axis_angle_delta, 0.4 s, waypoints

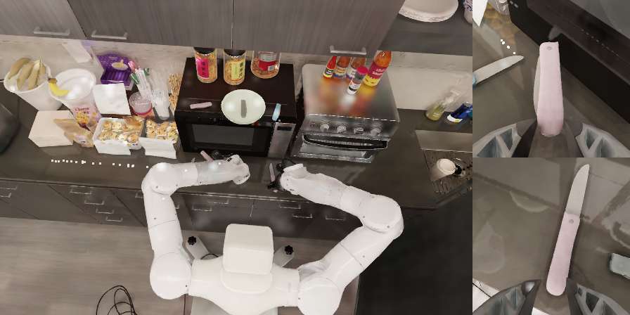R 454 -127 56, 31 16 -94, 40 -92 -3, 20. L 538 177 55, 48 47 -74, 74 -67 6, 20. Camera -84 34 1216, 50 3 -87, 10 -100 2

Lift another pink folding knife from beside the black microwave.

right position: -0.2 1.4 3.6; rotation: 0.14 -0.08 0.99 12.4; gripper: 1.9
left position: -3.6 4.0 1.3; rotation: 0.29 -0.42 -0.86 26.1; gripper: 0.0
